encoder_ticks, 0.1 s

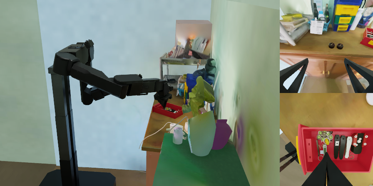R joints -74 16 83 -56 -74 15 68, 588 -48 43, 15 22 -97, 82 -57 0, 0. L joints -1 -4 3 112 6 1 -42, 450 235 41, 94 2 -35, 3 -100 2, 99. Camera 605 -1768 761, -10 93 -34, 99 10 0
1211,2224,2995,1413,1208,2221,2818,0,2041,1998,2080,3327,2111,2061,1566,99

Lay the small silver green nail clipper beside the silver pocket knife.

1211,2224,2994,1415,1207,2224,2815,0,2041,1998,2080,3327,2111,2061,1566,99
